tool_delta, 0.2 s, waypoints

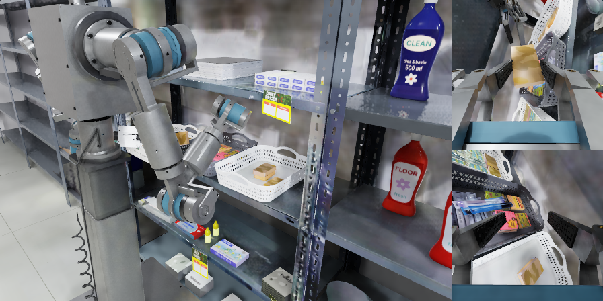R 11 382 1181, 9 50 86, 77 -59 26, 79. L -200 412 1161, 96 14 23, -5 93 -35, 53. Camera 551, 0 37 93, 100 -1 0

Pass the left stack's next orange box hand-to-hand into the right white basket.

R527473495507512473501 L499498501501500500490
